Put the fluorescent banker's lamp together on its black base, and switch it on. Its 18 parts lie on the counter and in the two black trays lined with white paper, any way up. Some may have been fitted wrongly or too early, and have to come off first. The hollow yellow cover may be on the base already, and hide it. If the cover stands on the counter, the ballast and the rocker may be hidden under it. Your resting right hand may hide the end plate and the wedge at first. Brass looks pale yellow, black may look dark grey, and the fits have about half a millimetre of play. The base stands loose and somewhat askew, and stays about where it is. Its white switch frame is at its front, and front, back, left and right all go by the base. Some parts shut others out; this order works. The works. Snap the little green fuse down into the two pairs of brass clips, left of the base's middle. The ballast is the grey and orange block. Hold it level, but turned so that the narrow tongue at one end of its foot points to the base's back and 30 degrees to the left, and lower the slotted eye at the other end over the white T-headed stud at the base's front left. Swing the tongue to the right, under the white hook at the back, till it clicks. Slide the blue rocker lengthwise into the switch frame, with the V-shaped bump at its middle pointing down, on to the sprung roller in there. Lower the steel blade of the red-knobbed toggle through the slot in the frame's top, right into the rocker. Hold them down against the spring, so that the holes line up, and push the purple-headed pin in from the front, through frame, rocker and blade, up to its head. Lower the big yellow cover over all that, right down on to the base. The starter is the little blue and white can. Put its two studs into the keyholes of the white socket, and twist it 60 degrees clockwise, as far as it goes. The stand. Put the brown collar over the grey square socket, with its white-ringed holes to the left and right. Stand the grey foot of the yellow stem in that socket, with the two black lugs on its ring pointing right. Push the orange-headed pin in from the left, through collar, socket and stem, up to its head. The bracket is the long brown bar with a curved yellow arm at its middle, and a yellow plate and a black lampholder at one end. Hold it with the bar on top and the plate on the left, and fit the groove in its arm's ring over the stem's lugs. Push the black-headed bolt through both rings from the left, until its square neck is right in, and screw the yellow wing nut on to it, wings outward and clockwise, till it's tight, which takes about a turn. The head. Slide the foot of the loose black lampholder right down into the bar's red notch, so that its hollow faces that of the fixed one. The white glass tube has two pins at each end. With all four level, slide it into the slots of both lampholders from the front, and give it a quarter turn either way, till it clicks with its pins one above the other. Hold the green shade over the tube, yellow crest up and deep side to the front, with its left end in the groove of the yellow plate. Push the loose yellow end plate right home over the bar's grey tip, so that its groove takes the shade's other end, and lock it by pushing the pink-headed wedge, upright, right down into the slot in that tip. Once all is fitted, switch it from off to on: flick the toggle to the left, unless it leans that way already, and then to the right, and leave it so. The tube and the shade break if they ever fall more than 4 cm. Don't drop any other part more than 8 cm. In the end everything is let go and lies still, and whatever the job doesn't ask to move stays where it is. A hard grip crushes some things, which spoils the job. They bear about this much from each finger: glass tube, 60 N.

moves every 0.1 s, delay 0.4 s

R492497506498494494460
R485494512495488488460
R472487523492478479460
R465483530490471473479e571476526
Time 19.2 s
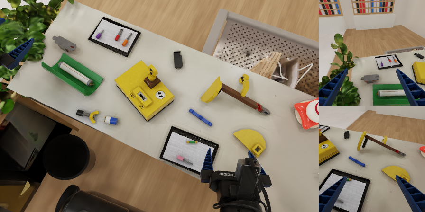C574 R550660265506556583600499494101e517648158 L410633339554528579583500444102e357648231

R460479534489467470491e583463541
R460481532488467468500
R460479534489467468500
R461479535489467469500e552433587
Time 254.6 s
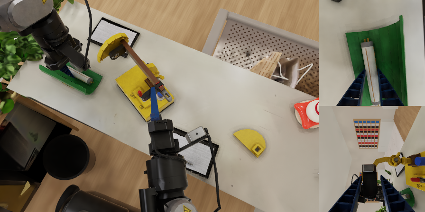C574 R498638300485499599502600501038e539642171 L431684330514596474443487419024e393599294

hold
L500487500500499500490
L500474500
L503452500504491494490
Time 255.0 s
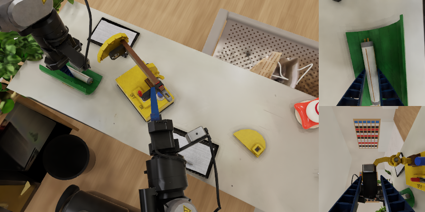C574 R498638300485499599502600501038e539642171 L431684331514596474443487419024e391598294

L506438499506483489490
L507433494505475482490
L512436489503469476490
L510447485498468472490
L510456483493470470490
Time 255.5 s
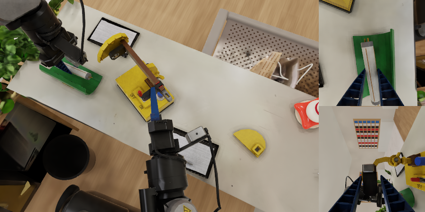C574 R498638300485499599502600501038e539642171 L432668330524595480454493411024e379590291

L508464483488472470490
L507467485485473470490
L507472486483474470490
L506476486483477472490
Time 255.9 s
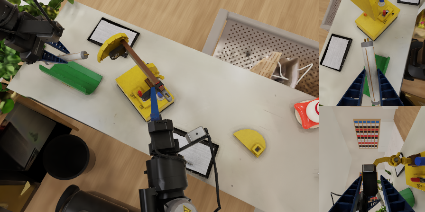C574 R498638300485499599502600501038e539642171 L439645325564577499498501400024e354580278

L502489490488485484490
L502490491489488486490
L503488494490489486490
L503490492488489484490
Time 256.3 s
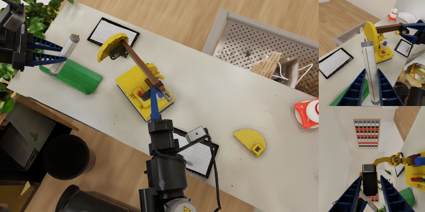C574 R498638300485499599502600501038e539642171 L443631319589543515528474408024e341577265

L503490493490489485490
L505486490485484478490
L507480488481480470490
L508476487477478462490e491539495
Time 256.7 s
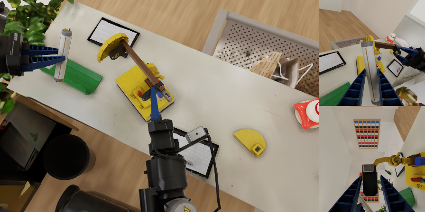C574 R498638300485499599502600501038e539642171 L445626317593526525534455418024e338576260

L507476487475477457490e491565494
L505478488476480455490e496589490
L505480488480486458490
L506480489485490460490
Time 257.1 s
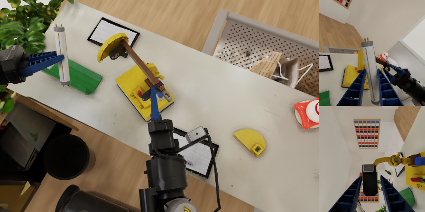C574 R498638300485499599502600501038e539642171 L448618313591500541529430435024e337585258

L506481489488493461490
L506484486492499469490
L506485482496505475490
L509481464503517483490
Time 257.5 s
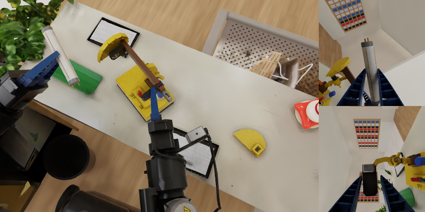C574 R498638300485499599502600501038e539642171 L450609309567464565489409461024e339615254

L513478447508527489490e493488506
R502500489 L516485438512534497490e487472516
R503500479 L518493435513538501490
R504501476 L518505435513540507490
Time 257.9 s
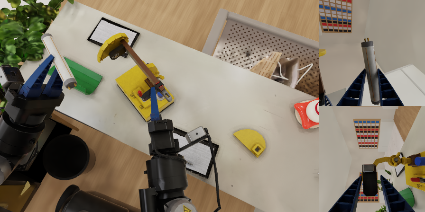C574 R498638300485499599502600501038e539642170 L453602299556445562452418470024e347632252

R504501478 L517512436514541511490
R502501487 L514524441514538517490
R501502495 L512531444515536521490e511468529
L509541450516533525490e513469526
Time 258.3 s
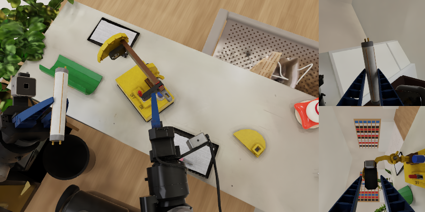C574 R499638293485499599502600501038e538641164 L461599272577438516439421489024e346622260

L506548456519530527490
L505556466521524529490
L504560474522520530490
L509557490521509527490
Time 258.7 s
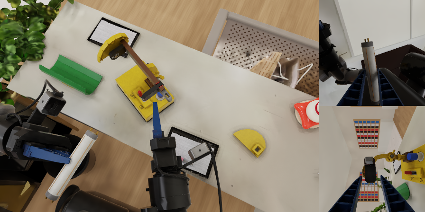C574 R500638290485499599502600501038e537639159 L466612248585466461463407501024e349607273

L516551501520500523490
L522545518518486519490e516481509
L527541532518476516490e516481508
L524534546515467512490
